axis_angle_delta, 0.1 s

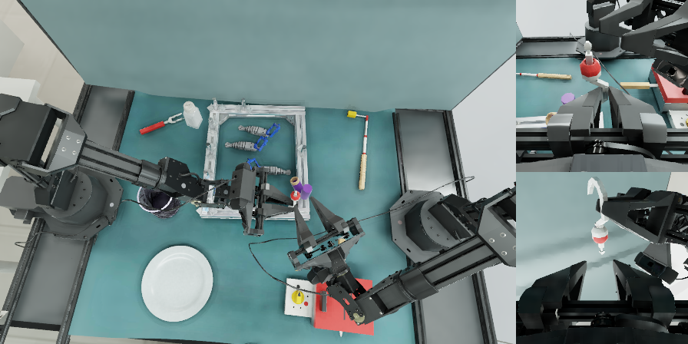R -20 -110 227, 87 50 0, -50 87 0, 34. L -5 -85 165, -1 -98 -20, -100 2 -1, 6. Camera -175 -21 802, 36 2 -93, 7 -100 1

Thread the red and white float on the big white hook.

right position: -1.1 -0.3 0.7; rotation: 0.53 0.84 0.13 0.5; gripper: 3.4
left gripper: 0.0
